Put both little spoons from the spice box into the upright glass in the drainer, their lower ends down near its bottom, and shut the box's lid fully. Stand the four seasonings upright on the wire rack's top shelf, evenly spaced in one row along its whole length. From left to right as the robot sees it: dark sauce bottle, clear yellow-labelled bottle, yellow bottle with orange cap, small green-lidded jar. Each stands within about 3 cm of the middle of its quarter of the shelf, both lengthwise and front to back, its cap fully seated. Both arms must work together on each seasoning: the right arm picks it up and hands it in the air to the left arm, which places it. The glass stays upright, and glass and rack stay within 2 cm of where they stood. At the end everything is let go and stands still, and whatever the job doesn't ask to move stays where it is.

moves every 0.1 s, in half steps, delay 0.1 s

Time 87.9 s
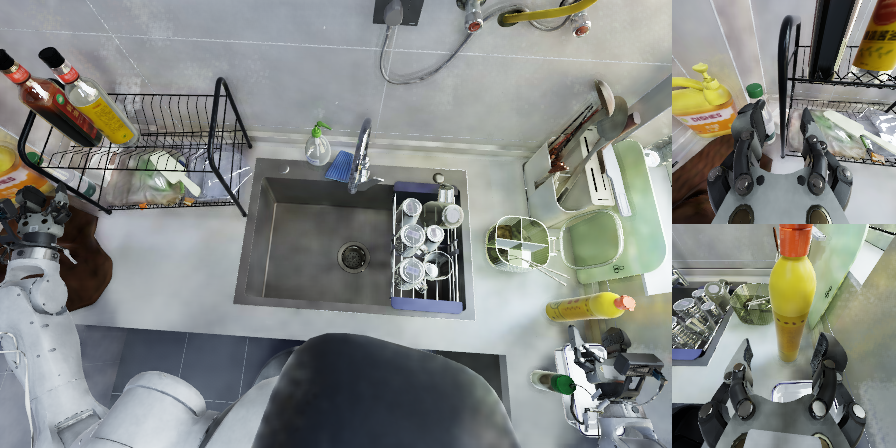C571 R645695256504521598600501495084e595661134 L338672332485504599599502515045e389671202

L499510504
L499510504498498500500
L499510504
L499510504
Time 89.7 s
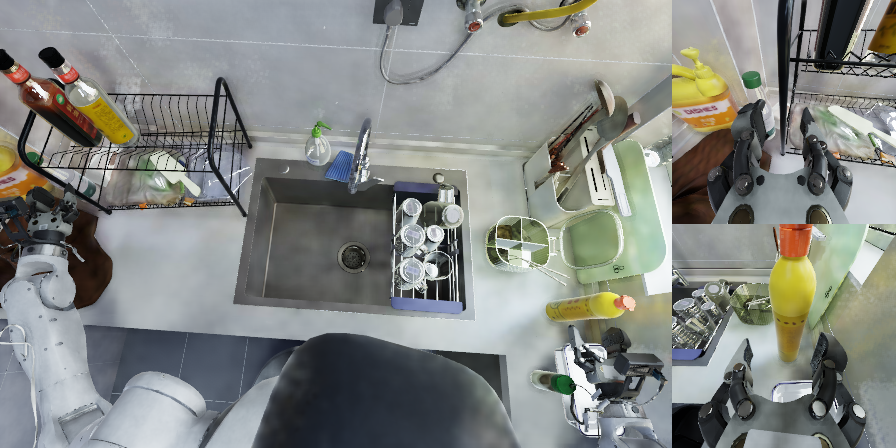C571 R645695256504521598600501495084e595661134 L337679334483508598599501517045e389672204

L495500519
L497500515
L497500517
L497500517
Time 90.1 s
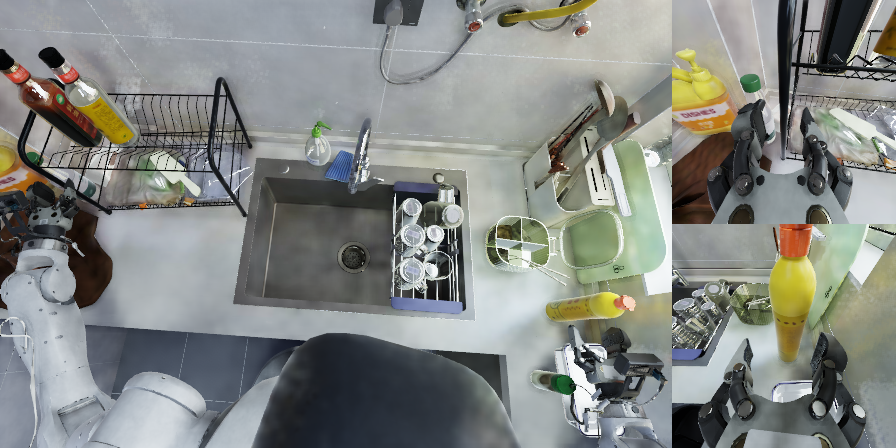C571 R645695256504521598600501495084e595661134 L337679337483508598599501517045e388672207

L497500517
L497500515
L498500511
L499498504498500500460
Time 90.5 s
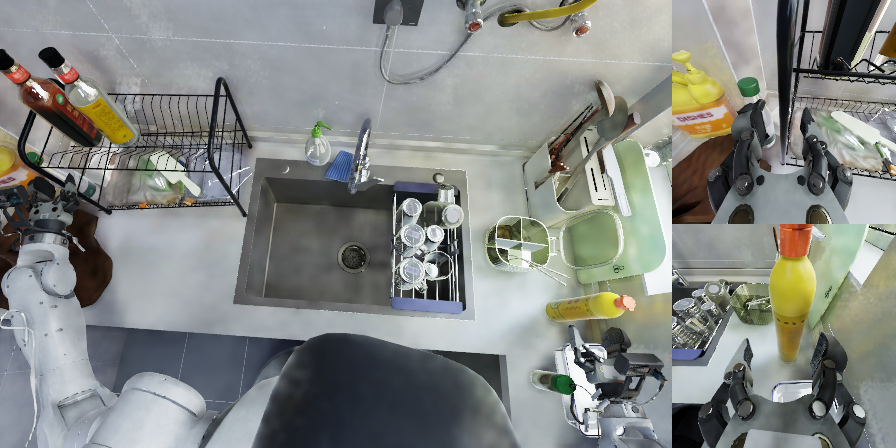C571 R645695256504521598600501495084e595661134 L336679340483508598599501517045e387671210

L498500500498500500460
L500500500500500500469
L500500500500500500488
L500500498500500500487
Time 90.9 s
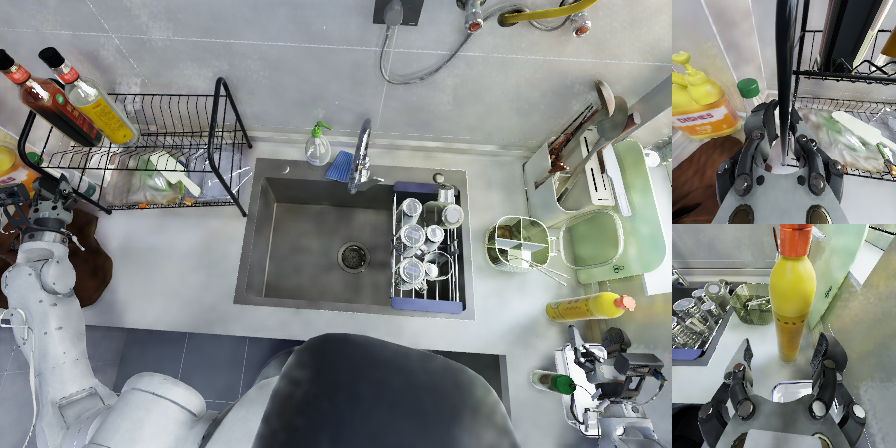C571 R645695256504521598600501495084e595661134 L336679341483509598599502517014e387671210

L500500498500500500487
L501500504
L501500506500502500490
L502500510
L502500512500504498490
L502500512
L502500512
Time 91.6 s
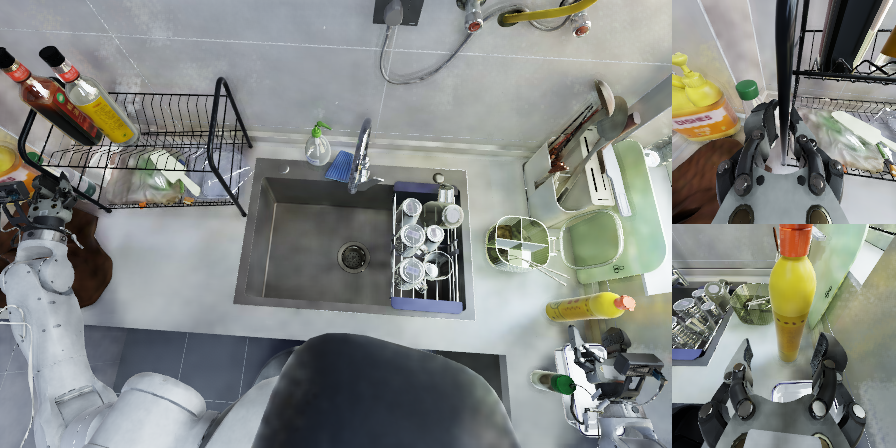C571 R645695256504521598600501495084e595661134 L336679342484509598599502516014e386671212

L503500507
L503500507502502500490
L504500511
L504500509
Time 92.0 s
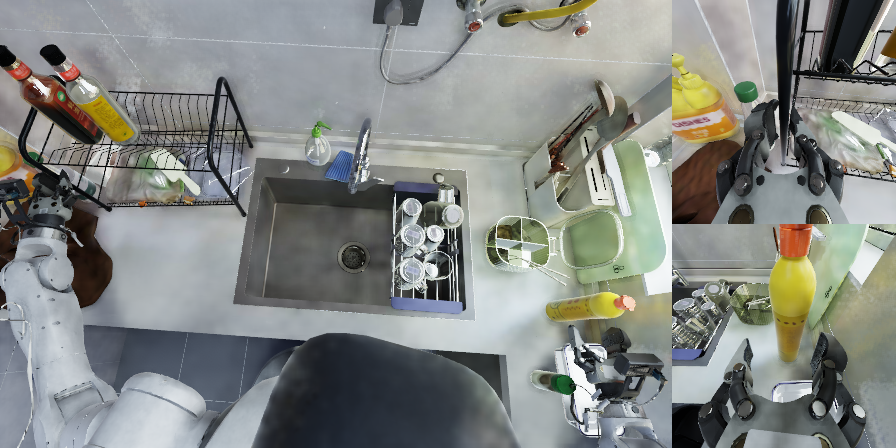C571 R645695256504521598600501495084e595661134 L336679343485508599599502515014e385670213

L506500509500504500490
L506500509
L506500511
L507500513500504500490
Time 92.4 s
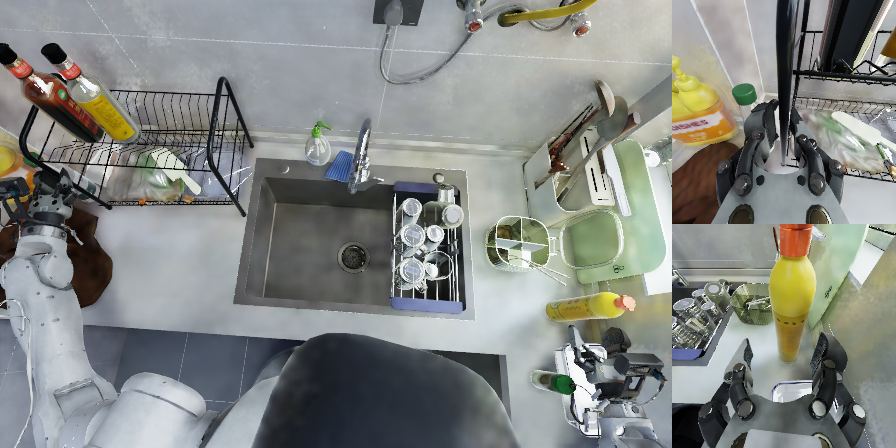C571 R645695256504521598600501495084e595661134 L336679345486508599599502514014e385670214

L507500513
L507502513500504500490
L506502509
L505500505
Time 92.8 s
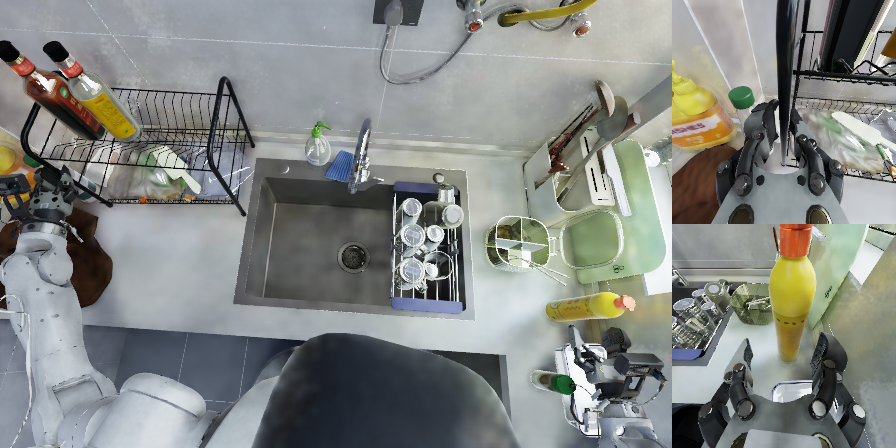C571 R645695256504521598600501495084e595661134 L336679346487508599599502512014e384670216

L505500503
L505502503
L505500503
L505500503
L504500501
L504500501
R506500511500502500500 L504500499500502500531
R510498522 L504500499500502500531
R511498528 L502500498500500500525
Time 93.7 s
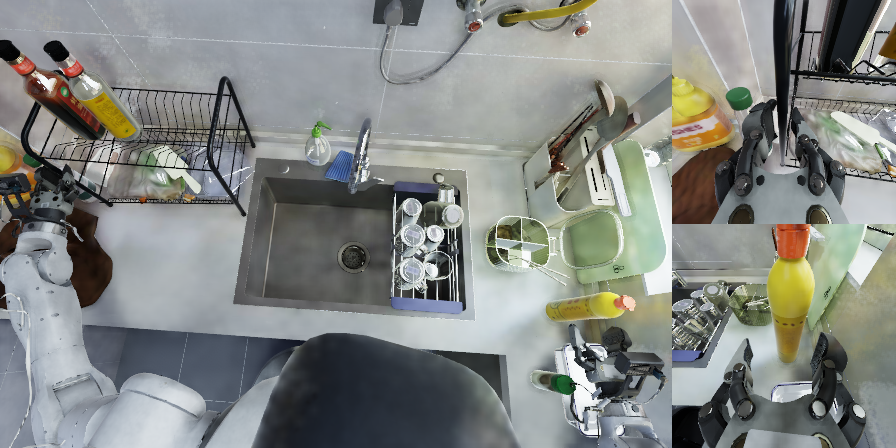C571 R645695257505521598600501494084e596661135 L337679347489508599599501511028e384669216

R509498529 L499498484500500500507
R506500529 L501498473
R502500530 L500496467
R501500526 L501494473
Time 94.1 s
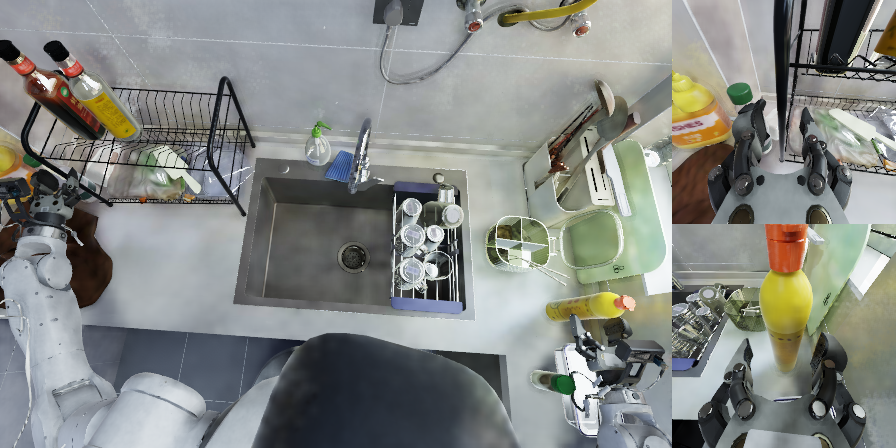C571 R647694263505521598600501494084e599662138 L337679344489508599599501511043e385670214

R503498526 L501492473
R503498526 L505492471
R503498526 L502494469
R502500524 L502494469
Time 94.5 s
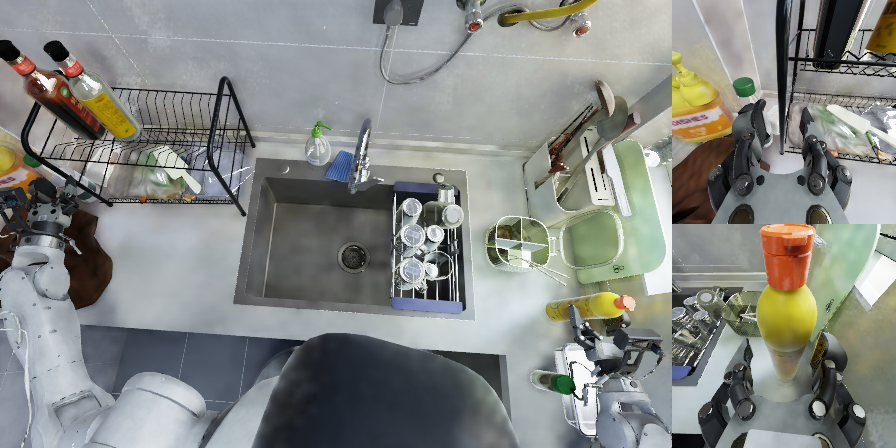C571 R647694268505521598600501494084e602662141 L338679338489508599599501511043e386670209

R501500518e504508511 L501494475
R501500516e502510510 L502494487
R503500516 L499494496
R502502510500502500460 L500494498
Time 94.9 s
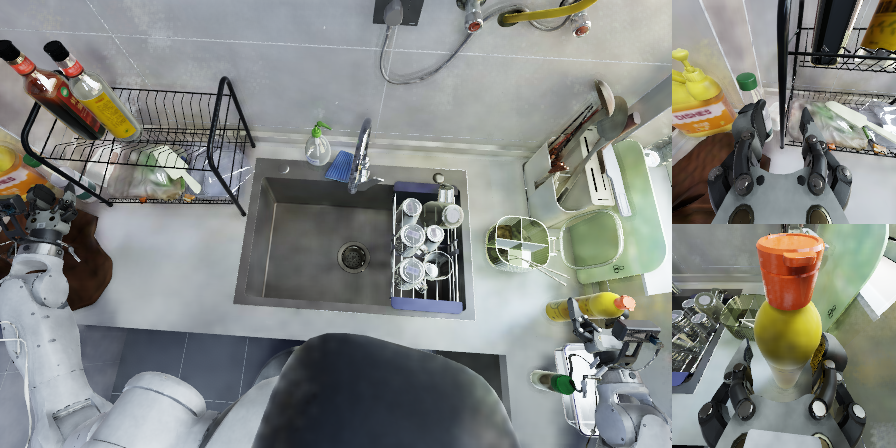C571 R647694271505521598600501495084e603663144 L338679335489508599599501511043e387670205

R501500504500502498460 L500494498
R500500502500500498460 L500494498
R498500500500500500460 L500496498
R500500500500500500460
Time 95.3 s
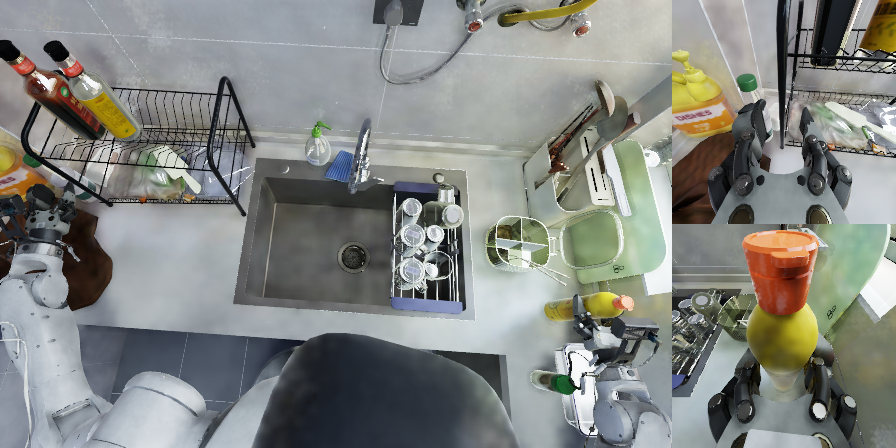C571 R648694272506521598600500494055e604664144 L338678335489508599599501510043e387670205

R500500500500500500460
R500492500
R500484500
R500480500
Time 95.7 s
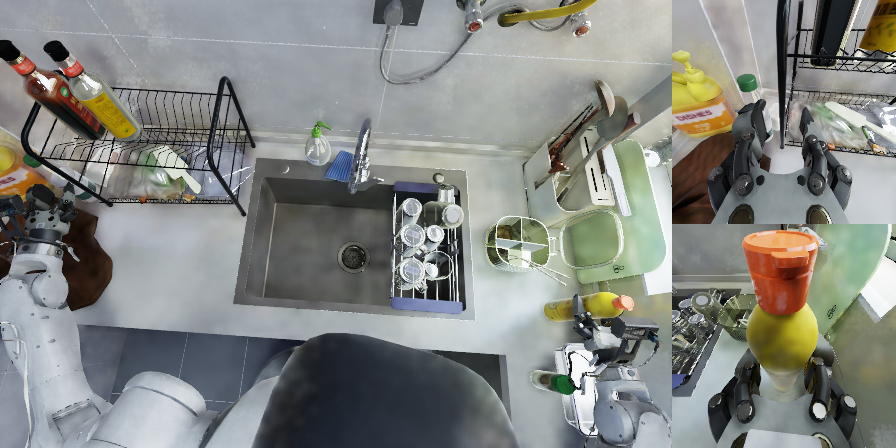C571 R647694272506522597600500494055e604663144 L338678335489508599599501511043e387670205

R500480502
R500482502
R502482502
R502480502
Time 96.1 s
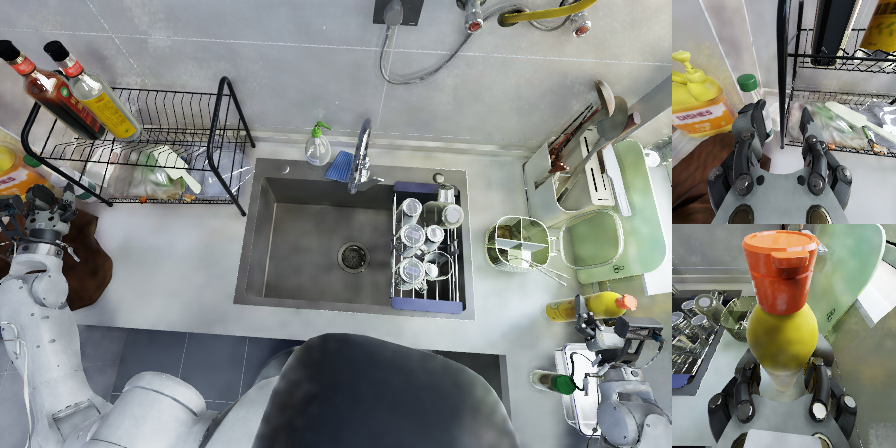C571 R647692272506522597600500494055e604663144 L338678335489508599599501511043e387670205

R502482502
R500484502
R502484502
R502484502
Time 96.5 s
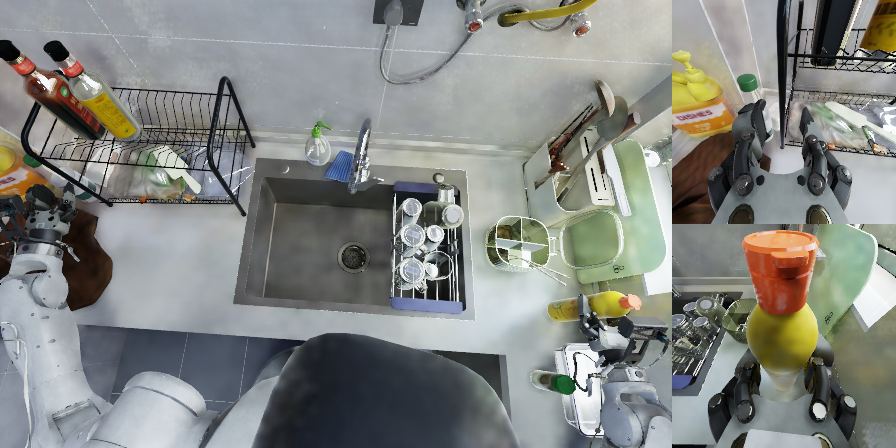C571 R647690272506522597600500494055e603663143 L338678335489508599599501511043e387670205

R500484502
R500484502
R500482502
R502482502
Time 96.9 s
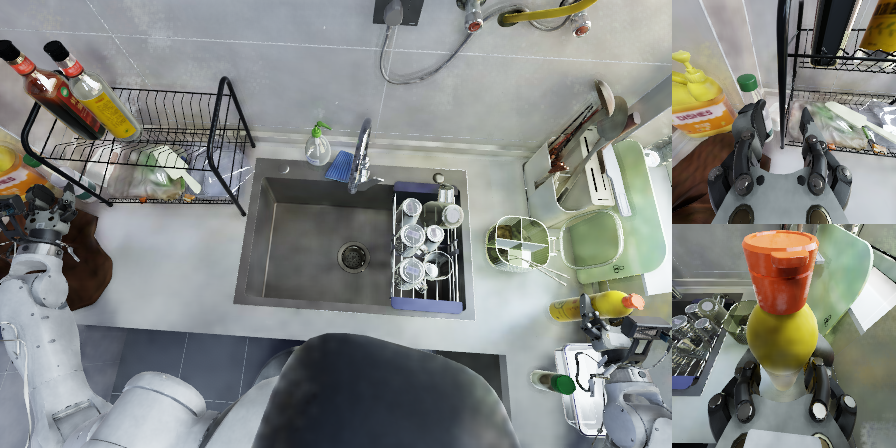C571 R647688272506522597600501494055e603662143 L338678335489508599599501511043e387670205

R500482502
R500484502
R500484502
R502488502
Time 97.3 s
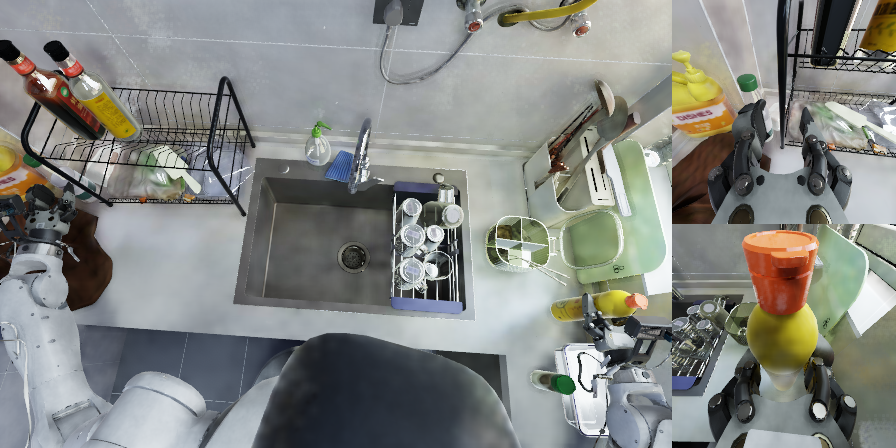C571 R647686272506522597600501494055e603662143 L338678335489508599599501511043e387670205

R502490502
R500492502
R500494502
R500494502
R500494502
R500494502
R500496500
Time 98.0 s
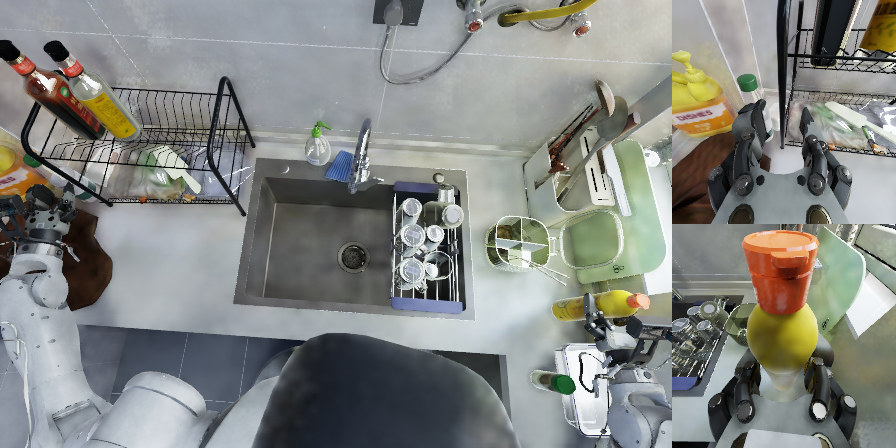C571 R647685272506521597600500494055e603662143 L338678335489508599599501511043e387670205

hold
hold
hold
R488496500500498500490 L507498497498504500500
R478492500500496500490 L517498493498508500500
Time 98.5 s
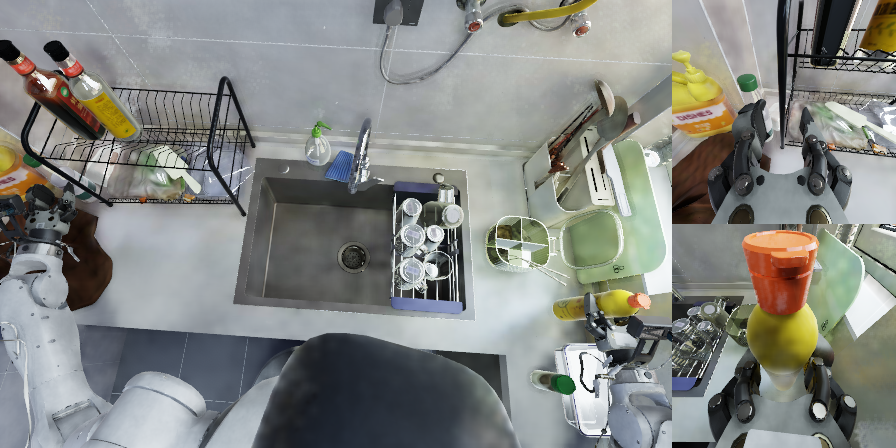C571 R647684272506521598600500494055e603662143 L338678335490508599599501510043e387670205

R472492501500494500490 L521498490500510500500
R471494499500494500490 L521500490500512498500
R469494500500494502490 L521498490498512498500
R469494500500494502490 L519498490498510500500
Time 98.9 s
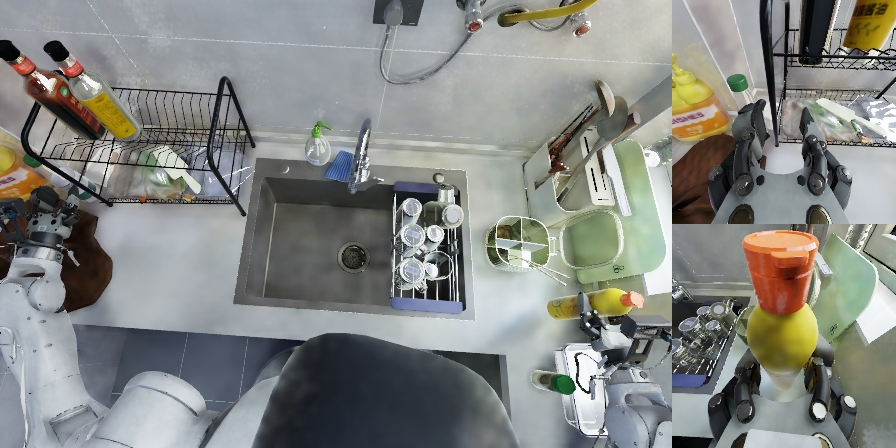C571 R642683272502521598600500498055e603661142 L342677333497509600600501503043e387669203

R471494499500494500490 L521498490498510500500
R482498499 L513498493500508500500
R482498501498496500490 L517498495500506500540
R478496502498496500490 L524498496500508500540
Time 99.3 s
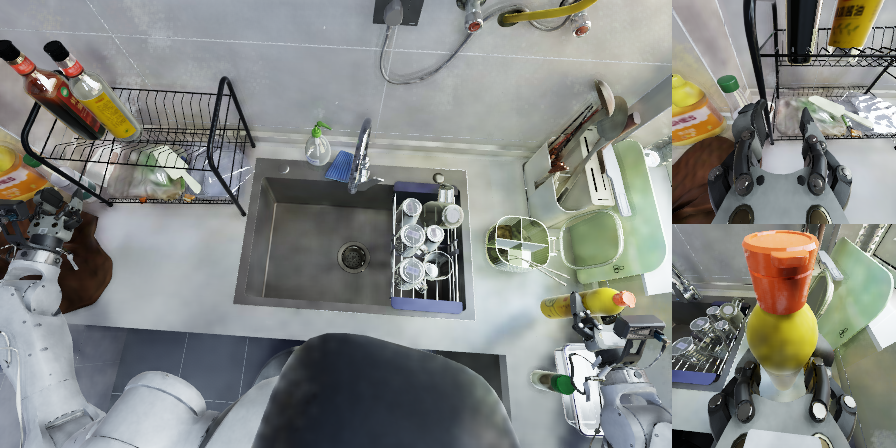C571 R637681273499521598600500501055e602661141 L346677331503509600600501497050e386668202

R474492503500494500490 L529498494498510500532
R474494505 L529498492498510500513
R474496503500494500490 L531498492500510500500
R472494503500494500490 L529498492500508498500
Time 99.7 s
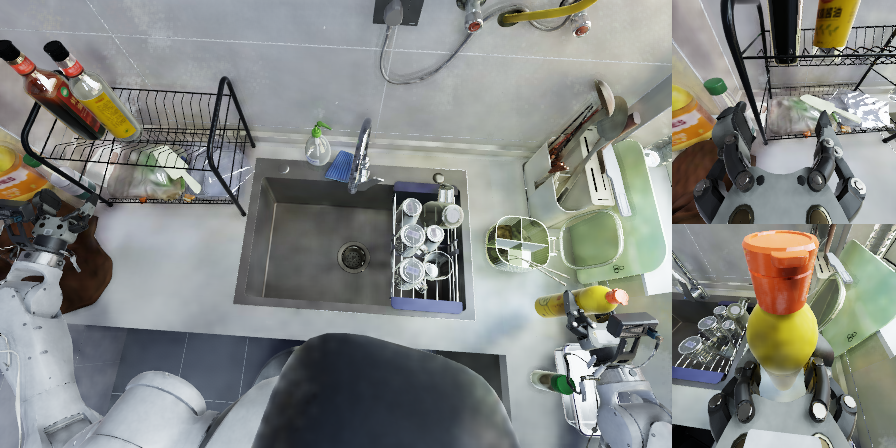C571 R632680274495521598600500505055e602661140 L351676330509510599600502490087e386668200

R474496503498494500490 L531498494498508498500
R474494503 L531498494498510500500
R476494504500496500490e494510501 L531498494500510500500
R475492507500494500490e496510503 L529498494500508500500
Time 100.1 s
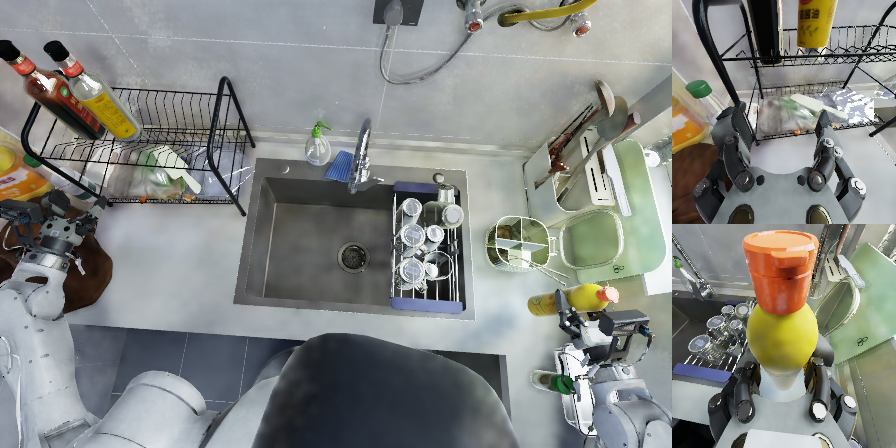C571 R627678274492521597600500508055e602661140 L357676329515510598599501485087e387667198

R475492507500494502490 L531496494500508500500e494486489
R473492507500494502490 L531498494498508500500e492484487
R471494506500494500490 L531500494498510500500
R471494508500494500490 L532498496498510498500
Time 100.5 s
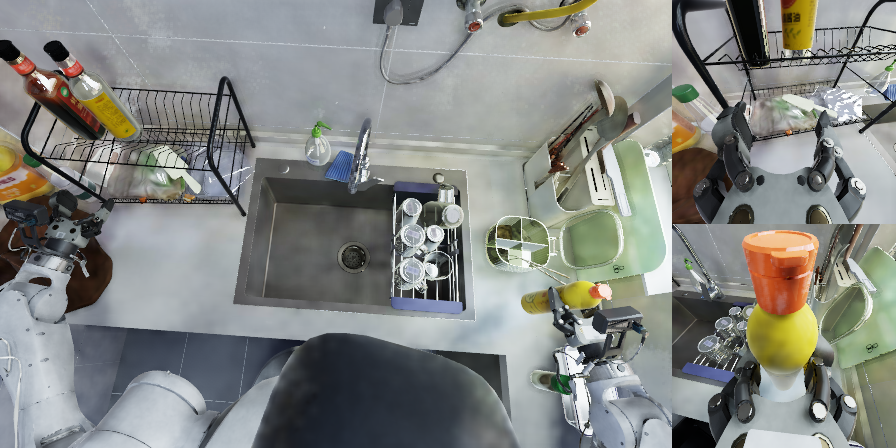C571 R622677275488521597599501512055e601662140 L363675327520510597598501479087e386666196

R473494507500494500490 L534498496498508498500
R475496507500494500490 L534500496498508500500
R475494509500494500490 L532500496500508500500
R473494509500494500490 L531502494498508500500
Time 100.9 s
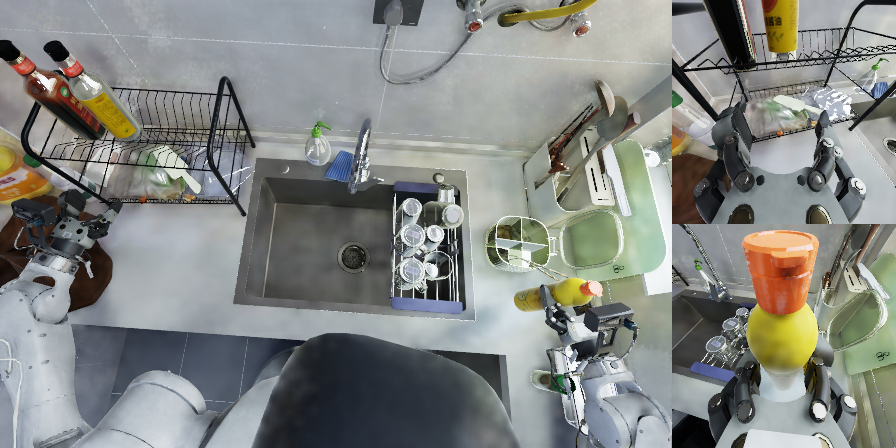C571 R617675277485521597599500516055e602661141 L369674327525511596597501474087e386665195

R473494509500494500490 L533500494498508500500e492482491
R473494509498494500490 L534500496498510500500e490480492
R473494509498494500490 L534500496498510500500
R473492509500494500490 L534498496500508498500
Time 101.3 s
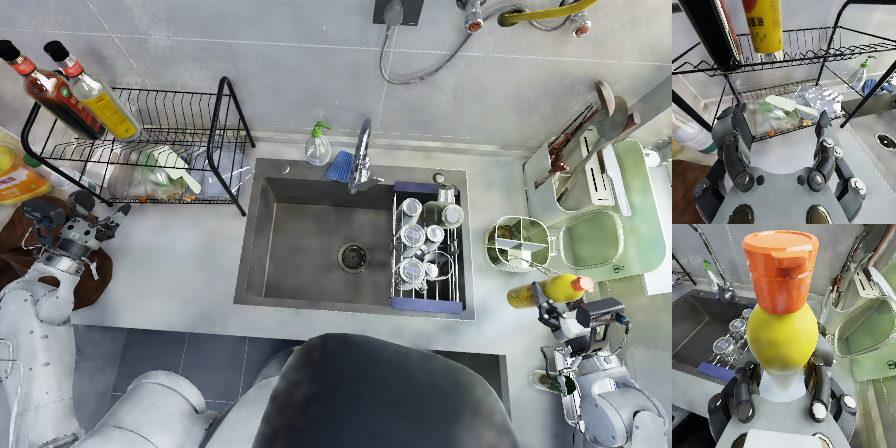C571 R612674278481521596598501520055e603661142 L374673326530512595595501469087e385663193

R473494509500494500490 L534500496500508498500
R473494509500494500490 L533502494498508500500
R473494509500494500490 L533500494498508500500e491482494
R473494509500494500490e504506509 L533500494498508500500e489480494
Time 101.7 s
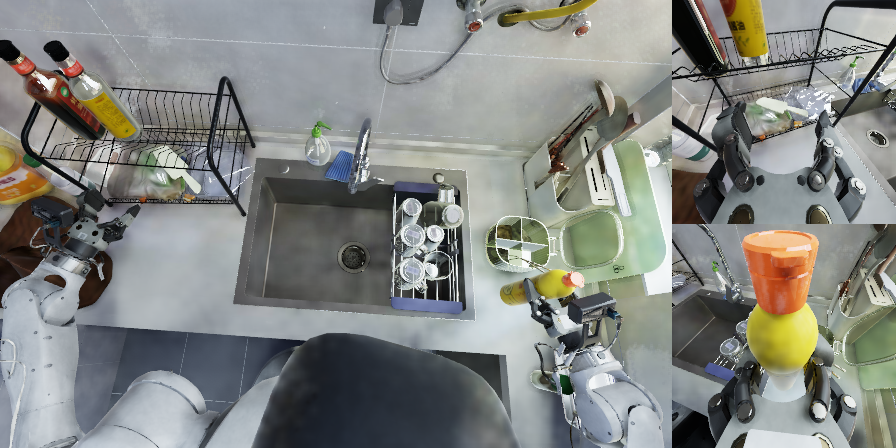C571 R607672280477521595597500523055e605660143 L381673325535511593593501464087e385662192

R473494509500494500490e504508509 L534500496498508500500
R475492509500494500490 L532498496500508500500
R475494509500494500490 L532498496500508500500
R473494509500494500490 L534500496498510500500
